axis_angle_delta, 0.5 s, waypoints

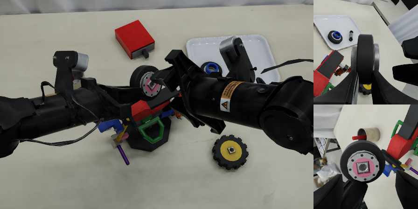R 255 -28 301, 52 58 -63, -37 -51 -78, 59. L 263 39 277, 46 -79 -41, -53 -62 59, 18. Camera -6 20 737, 47 -5 -88, -4 -100 4

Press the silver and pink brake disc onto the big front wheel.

right position: 0.5 0.6 0.1; rotation: 0.46 -0.88 0.14 1.8; gripper: 6.0
left rotation: -0.21 0.37 -0.91 0.5; gripper: 0.4
